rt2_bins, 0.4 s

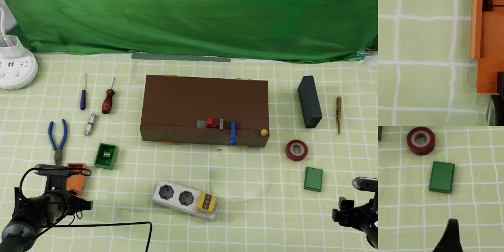R 248 -330 178, 58 0 -82, 0 -100 0, 59. L 248 321 31, 35 1 -94, 2 -100 0, 11. Camera 11 9 1027, 42 3 -91, 7 -100 0

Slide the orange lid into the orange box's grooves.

0 128 128 128 128 128 128 102 120 128 153 128 129 128 247
